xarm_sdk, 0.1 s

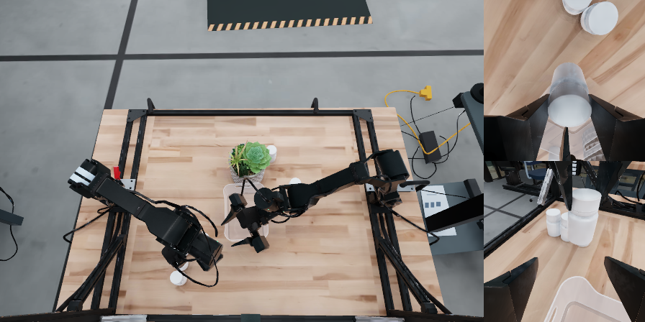R -142 62 128, -41 81 -43, 89 45 0, 67. L -162 143 157, 11 -14 -98, 76 66 -1, 37. Camera -317 17 1045, 42 1 -91, 0 -100 -1
right.set_servo_cartesian([-142.3, 61.9, 128.1, -180.0, -64.7, 116.8])
right.set_gripper_position(715)
left.set_servo_cartesian([-161.6, 143.5, 157.4, -179.4, 10.0, 131.1])
left.set_gripper_position(390)

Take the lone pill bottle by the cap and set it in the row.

right.set_servo_cartesian([-121.3, 2.6, 129.4, -179.9, -64.7, 109.2])
right.set_gripper_position(721)
left.set_servo_cartesian([-140.9, 177.0, 131.2, -179.4, 9.4, 149.4])
left.set_gripper_position(273)
